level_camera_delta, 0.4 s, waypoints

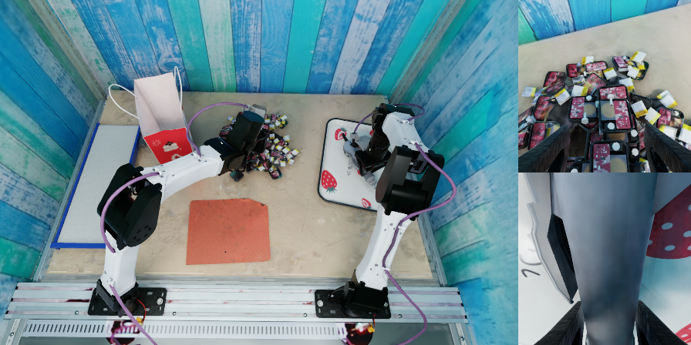R 376 813 445, 5 99 -16, 94 1 34, 32. L 0 707 533, 24 56 79, 95 3 -31, 52. Camera 839, 1 88 47, 100 -2 0

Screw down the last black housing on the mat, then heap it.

R500499503503500500468 L500461498504501496501
